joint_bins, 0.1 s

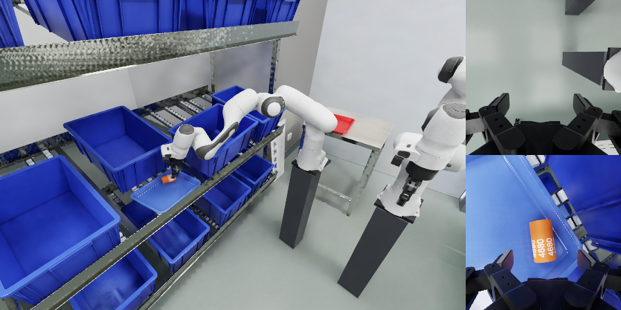R joints -37 59 10 -65 -37 140 -31, 707 -716 81, 16 -41 -90, -40 -86 32, 85. L joints 0 -39 1 -154 0 112 45, 324 249 299, -4 -2 -100, -100 -1 4, 85. Camera 1141 234 850, -58 -60 -56, -72 70 0

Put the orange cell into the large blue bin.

127 128 129 128 129 127 125 255 128 128 128 128 128 128 128 255
